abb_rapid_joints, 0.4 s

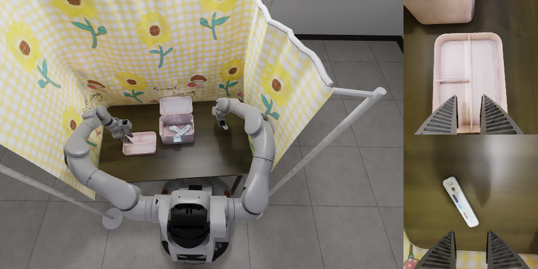R joints 37 -16 -144 -70 -25 24 26, 701 -148 105, 44 -1 -90, -9 99 -6, 53. L joints -32 66 132 -69 -32 -5 -63, 508 423 85, 3 -26 -97, -100 -9 0, 40. Camera -155 -40 1425, 47 0 -88, 2 -100 1
T_ROB_R: MoveAbsJ [37.2,-16.1,-144.2,-69.8,-25.4,23.9,26.1], vmax, fine, tool0;
T_ROB_R: g_MoveTo 52.8;
T_ROB_L: MoveAbsJ [-31.7,65.7,132.5,-69.2,-32.1,-4.7,-62.7], vmax, fine, tool0;
T_ROB_L: g_MoveTo 39.6;

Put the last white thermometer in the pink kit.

T_ROB_R: MoveAbsJ [36.6,-16.5,-145.3,-69.0,-27.9,24.9,23.5], vmax, fine, tool0;
T_ROB_R: g_MoveTo 54.1;
T_ROB_L: g_MoveTo 39.9;
